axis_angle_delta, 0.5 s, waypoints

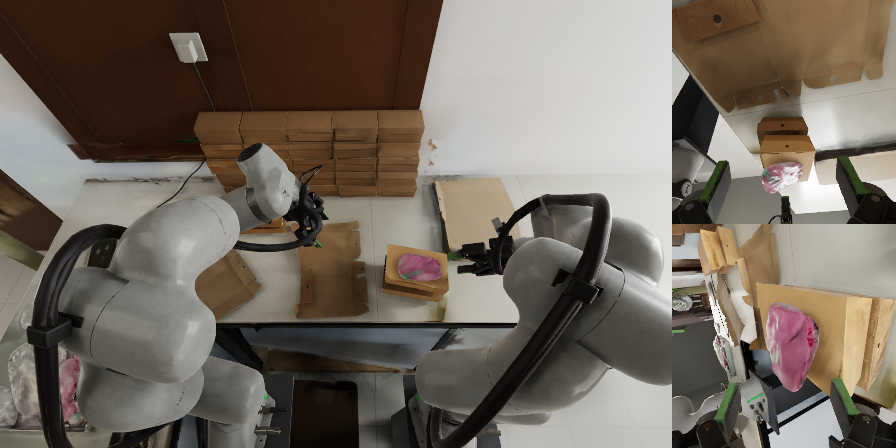R 352 -328 179, 13 84 -53, -10 -52 -85, 81. L 425 52 230, -8 -45 -89, 98 -17 0, 91. Camera -110 -6 1099, 55 2 -84, 1 -100 -2

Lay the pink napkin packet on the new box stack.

right position: -0.4 -2.7 4.1; rotation: 0.55 -0.82 -0.12 1.4; gripper: 8.0
left position: 0.1 -0.1 0.1; rotation: -0.48 0.57 0.67 0.4
